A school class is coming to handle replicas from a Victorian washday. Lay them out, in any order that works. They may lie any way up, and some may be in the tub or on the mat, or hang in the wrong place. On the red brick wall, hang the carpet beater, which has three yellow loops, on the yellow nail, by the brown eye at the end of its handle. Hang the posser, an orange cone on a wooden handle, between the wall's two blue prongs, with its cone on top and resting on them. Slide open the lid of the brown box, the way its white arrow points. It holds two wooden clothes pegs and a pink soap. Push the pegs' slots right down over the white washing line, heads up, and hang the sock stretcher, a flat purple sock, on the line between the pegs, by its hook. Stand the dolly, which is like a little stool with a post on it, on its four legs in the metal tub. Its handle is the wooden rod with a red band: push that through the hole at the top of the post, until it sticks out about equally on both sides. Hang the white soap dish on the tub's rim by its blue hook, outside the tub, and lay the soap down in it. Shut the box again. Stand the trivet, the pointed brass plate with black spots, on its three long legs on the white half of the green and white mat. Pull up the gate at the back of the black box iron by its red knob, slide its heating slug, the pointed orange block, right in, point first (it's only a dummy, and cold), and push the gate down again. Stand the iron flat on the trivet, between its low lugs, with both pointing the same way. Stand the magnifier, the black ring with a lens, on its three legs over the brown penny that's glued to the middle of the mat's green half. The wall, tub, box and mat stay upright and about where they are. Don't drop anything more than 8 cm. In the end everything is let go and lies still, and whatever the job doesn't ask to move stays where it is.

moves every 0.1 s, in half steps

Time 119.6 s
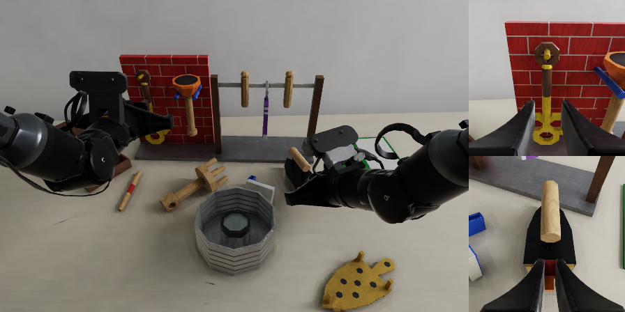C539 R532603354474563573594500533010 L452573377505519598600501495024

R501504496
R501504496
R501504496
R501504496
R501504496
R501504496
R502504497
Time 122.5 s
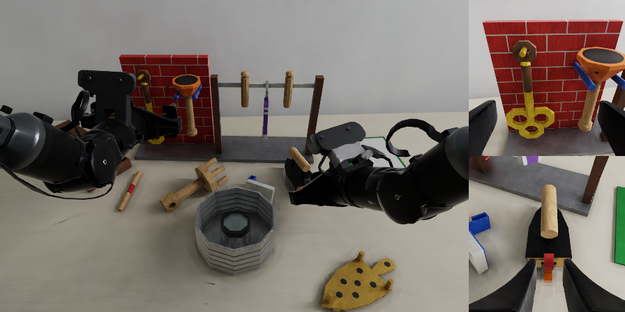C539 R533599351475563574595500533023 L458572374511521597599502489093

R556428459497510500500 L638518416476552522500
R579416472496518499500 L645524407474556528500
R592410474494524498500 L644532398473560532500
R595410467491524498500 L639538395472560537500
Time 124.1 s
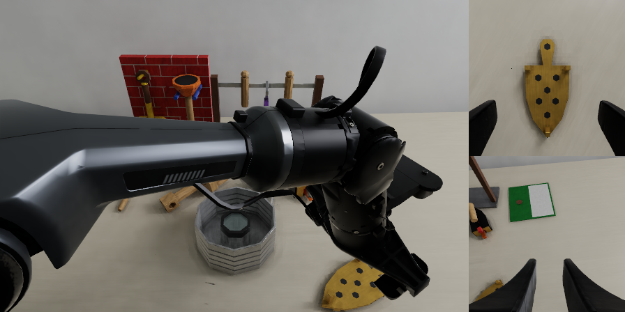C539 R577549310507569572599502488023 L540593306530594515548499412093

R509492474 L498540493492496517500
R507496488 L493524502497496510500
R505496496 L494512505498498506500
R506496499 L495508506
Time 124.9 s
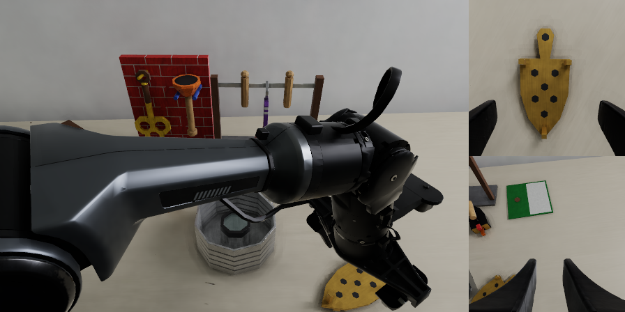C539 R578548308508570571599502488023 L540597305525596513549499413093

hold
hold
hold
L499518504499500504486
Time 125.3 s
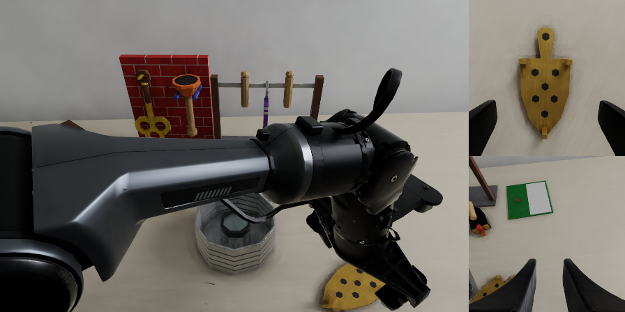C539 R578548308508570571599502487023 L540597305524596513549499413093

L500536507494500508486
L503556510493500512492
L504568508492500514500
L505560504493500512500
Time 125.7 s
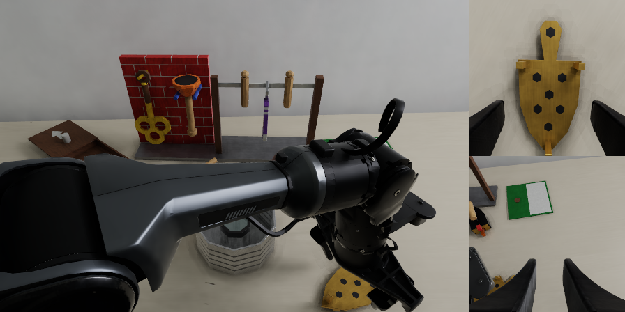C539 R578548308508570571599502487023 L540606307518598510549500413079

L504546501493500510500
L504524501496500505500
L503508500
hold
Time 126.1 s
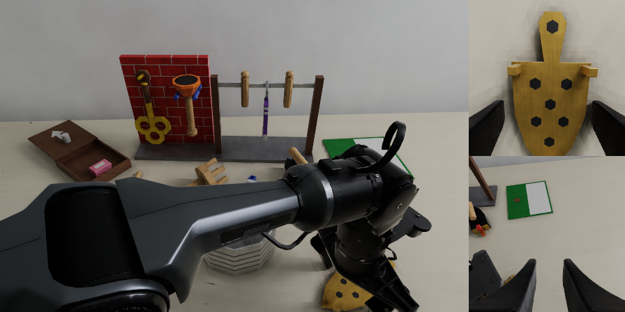C539 R578548308508570571599502487023 L540611307514599508549500413079

hold
hold
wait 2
R500500500500500500540 L500498500500500500460
R500500500500500500540 L500498500500500500460
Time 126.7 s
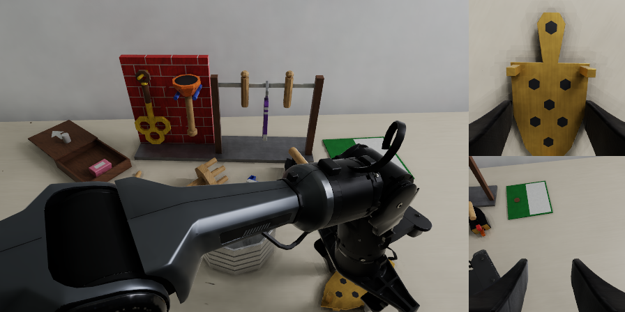C539 R578548308508570571599502487048 L541611307515599508549500413063

R500500500500500500540 L500498500500500500460
R500500500500500500527 L500498500500500500460
R500500500500500500514 L500498500500500500460
L500498500500500500460
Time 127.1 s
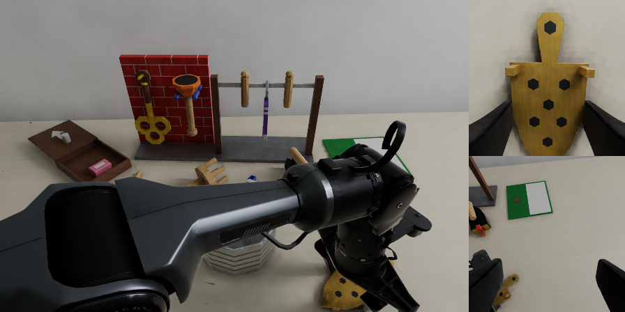C539 R578548308508570571599502487084 L540611307514599508549500413062

hold
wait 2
L503472500502502494490
L504448498506502489490
L494418525524508478490
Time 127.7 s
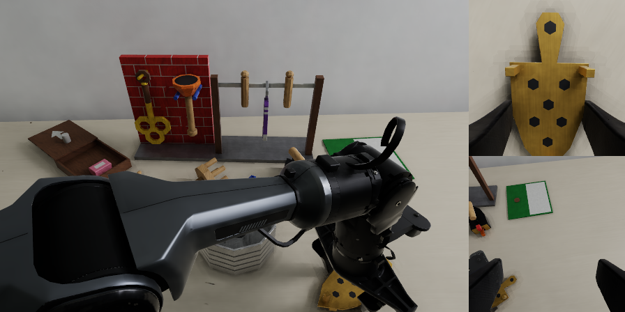C539 R578548308508570571599502487085 L539609306515599508549500413062

L489394554544512468490
R488512506495502514500 L476380595566520459490
R474522511489504524500 L463378622578526456490
R450532517483506545500 L458378629583534453490
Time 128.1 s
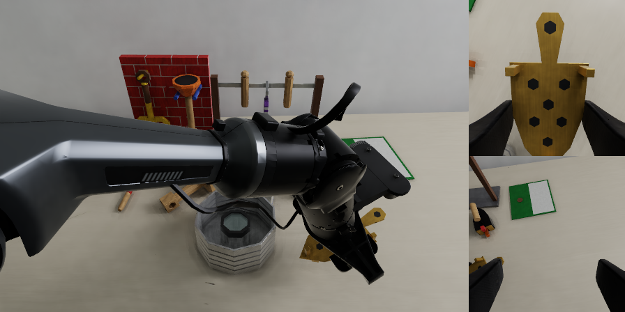C539 R577548308506570571599505486085 L534595317531590531542516411062

R432544524477508560500 L459378624586542452490
R414546531471510576500 L471382606583550453490
R405544533466514585500 L481384588581556453490
R400532540465518589500 L495392566576564452490
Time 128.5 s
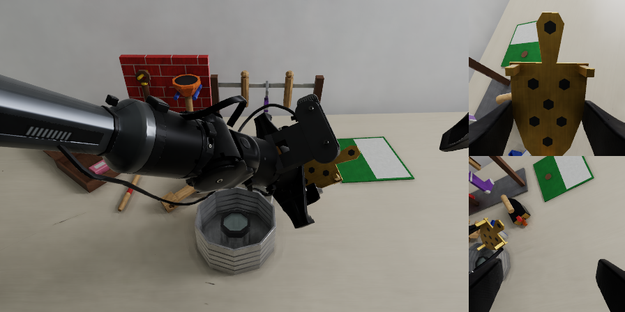C539 R565555312482578560590538477085 L526581337559560553528547416062

R400524543465520589500 L503400550572570451490
R407512547465522589500 L511422526561570456490
R413500552465522589500 L512450507550568460490
R423490559468526589500 L512470494536554469490
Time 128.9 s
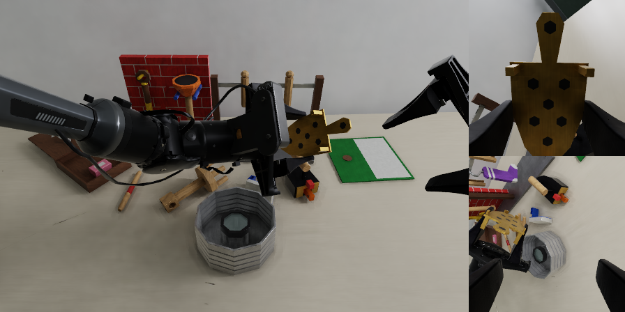C539 R550559320451573548558568456085 L525571347587527542513569429062

R431486565468528589500 L510476487526544475490
R445486563473524575500 L508476486516526482490
R455488559477520563500 L508474486510516487490
R463496545487512540500 L507474490504508491490
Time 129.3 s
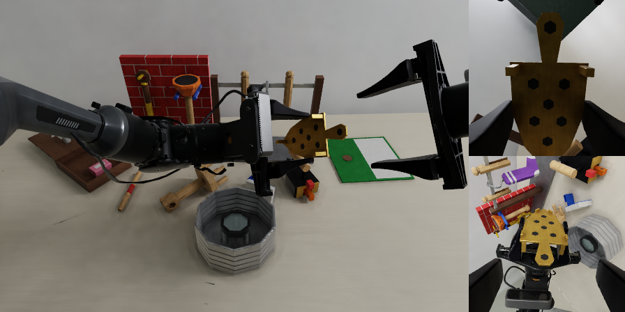C539 R541557332431554548516576437085 L526571346594516528507575435062

R467504530492506524500 L506476492502506491490
R475506516496502512500 L505478494502504491490
R484504508498500506500 L503478492500504490490
R490502503 L502482494500504493490
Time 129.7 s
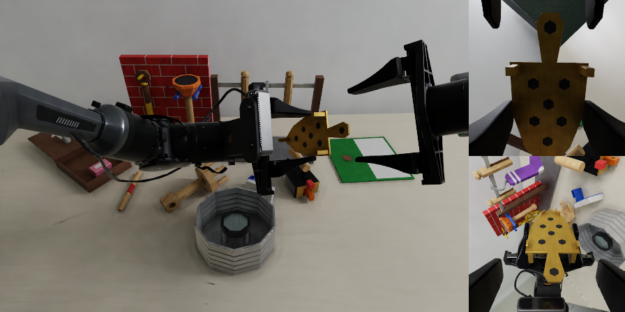C539 R538558335429550549509575435085 L527570345595514527507576435062

R492502501 L501488498
R492502501 L499492502
R493502502 L499496502
R494502501
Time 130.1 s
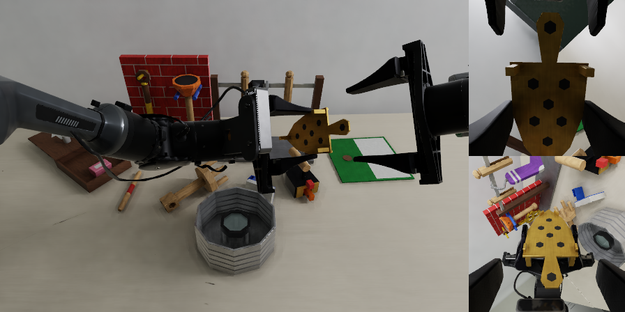C539 R538558335428550548508575435085 L527568345596513526508576435062

hold
hold
hold
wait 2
R485510506502502501495
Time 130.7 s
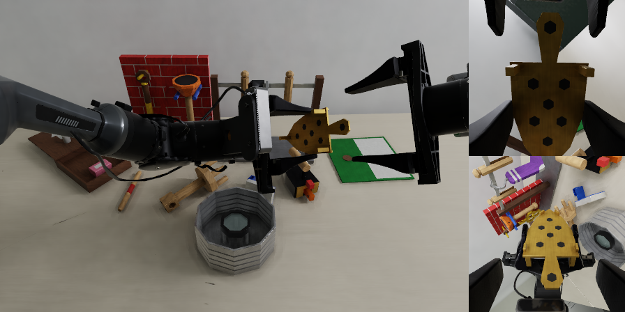C539 R537558335428549549508576435084 L527568345596513526508576435062

R472520514503502500495
R459530524
R453536529
R460532527
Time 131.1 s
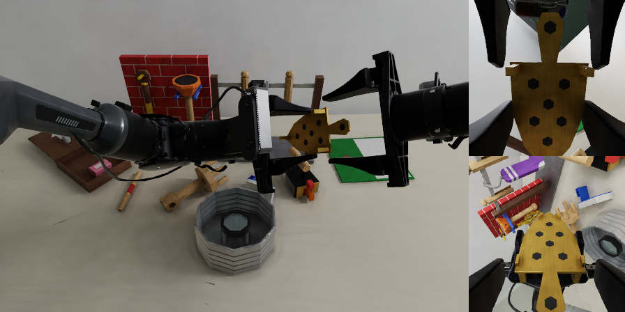C539 R530563339428550549508576435081 L527568345596513526508576435062

R468524523
R482508517
R493500510
R499496504
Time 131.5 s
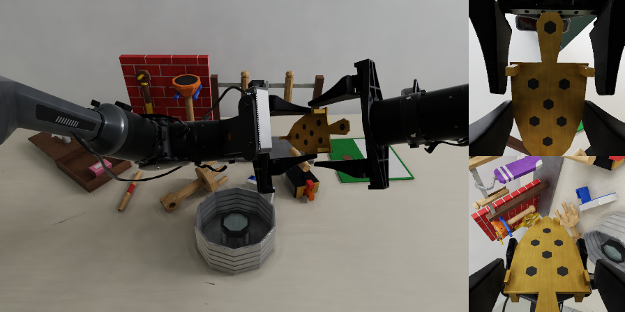C539 R527565341429550549508576435081 L527568345596513526508576435062

R500496503
R500496503
R500496503
hold
hold
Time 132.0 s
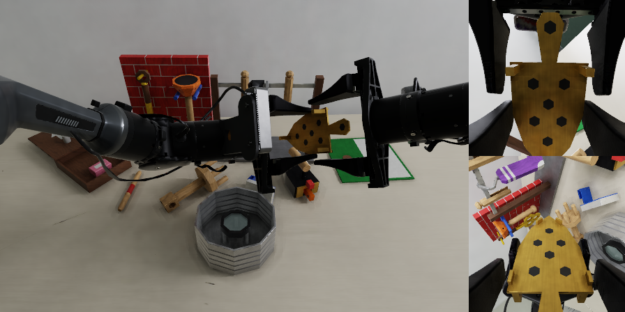C539 R527565341429549550508576436081 L527568345596513526508576435062

hold
hold
R500500500500500503460
R500500500500500503460
R500500500502500501460
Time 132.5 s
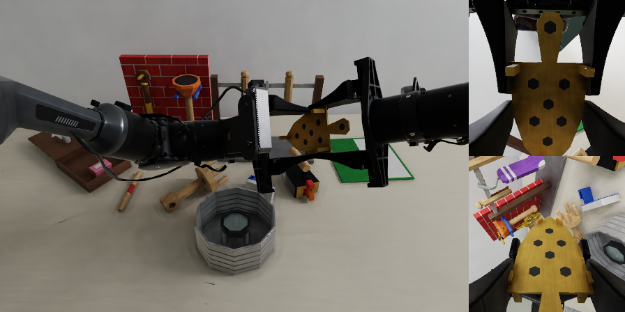C539 R527565342429549550508576436064 L527568345596513526508576435062

R500500497499500502460
R500500497499500502460
R500500497499500502460
hold
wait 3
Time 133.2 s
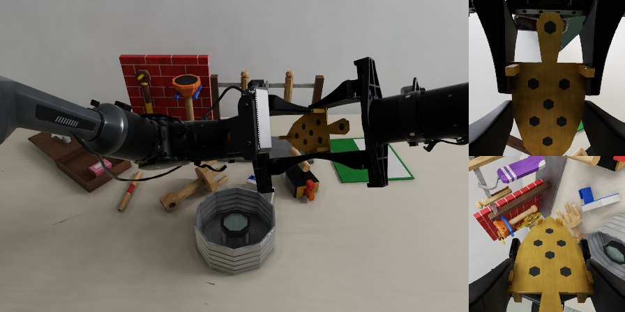C539 R527565342429549550508576436064 L527568345596513526508576435062

L501500498498500499516
L501500498498500499516
L500500500498500499513
L499506502
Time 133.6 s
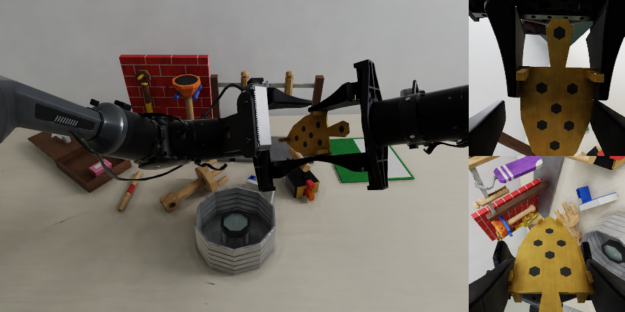C539 R527565341428549549508576435064 L527567345596511526509575435077

R500496503 L499508502
R500496503 L500508500
R500496503 L500506500
R500498503 L481504496
R500498503 L460504493
R505500504509496484490 L442502487502500504500
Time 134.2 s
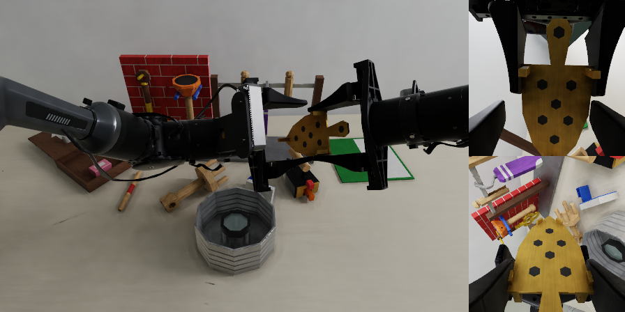C539 R527565341428549549508576435064 L524567345596511527509575435077

R509506504514492468490 L432500484
R530518517526490439490 L440502483
R548526526536490419490 L453502482
R581538549542494401490 L474504485
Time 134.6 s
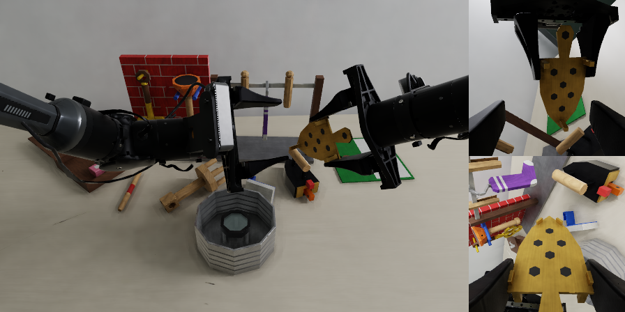C539 R532570343442564551536576445064 L515565343596511527510576435077

R609548565545496394490 L486506489
R630548583549498392490 L494508491
R643548596551500393490 L496508492
R643544606555494394490 L495508494
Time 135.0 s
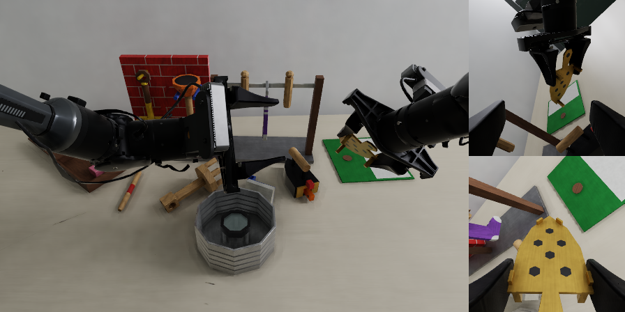C539 R551581354481573565575554462064 L514565343596511527509576435077

R639542608557486395490 L495508494
R624544611562474404490 L496508495
R612544614568464413490 L498504496
R578540599567458435490
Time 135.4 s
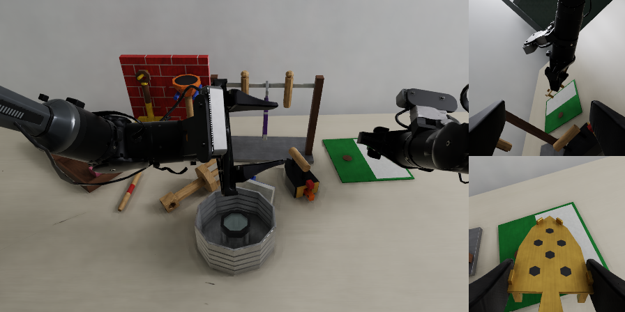C539 R571593368504560580596519481064 L514566342596512526508576435077

R551530581563454453490
R521512558550464473490
R503500540538474486490
R492484524528486493490
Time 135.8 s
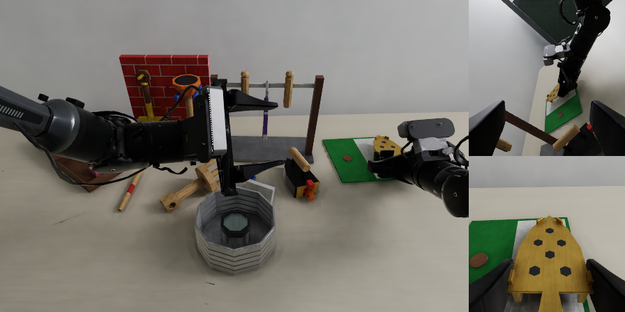C539 R579605377497541591600503502064 L514566342596512526508576435077

R490474517521490496490
R489470512515492496490
R490470513514494498490
R492470511514494498490
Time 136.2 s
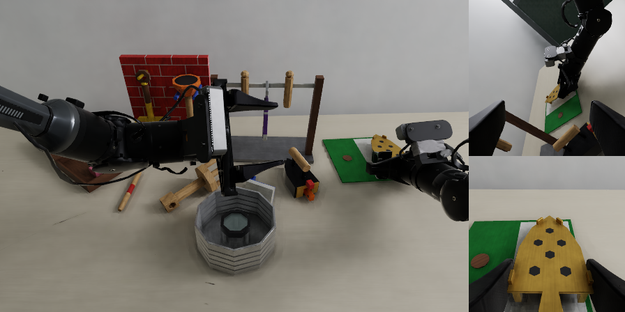C539 R579605377496539592600502503064 L514566342596512526508576435077

R492470511514494498490
R493472510511496498490
R496478509508498499490
R499486504
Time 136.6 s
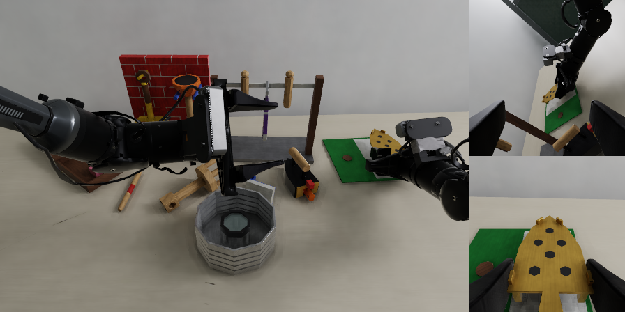C539 R578603378495536593600501505064 L514566342596512526508576435077

R499492502
R499494502
R499496502
hold
hold
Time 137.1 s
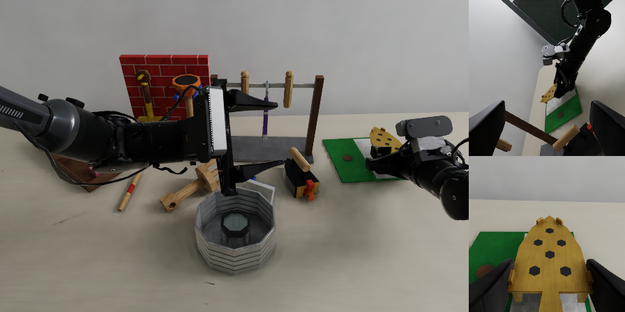C539 R578602379495535594600501505064 L514566342596512526508576435077

hold
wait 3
R500510500
R500516500
R500520500
